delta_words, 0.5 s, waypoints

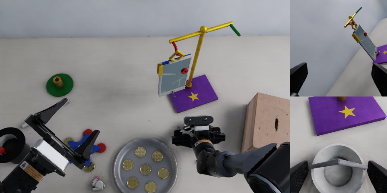R 153 834 318, -4 71 70, 100 -1 6, 93. L -158 559 237, 59 3 81, 60 66 -46, 99. Camera 862, -1 88 47, 100 1 0

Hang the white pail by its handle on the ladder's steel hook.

R right 0 close 39 L right 0 tipaway 0 open 1
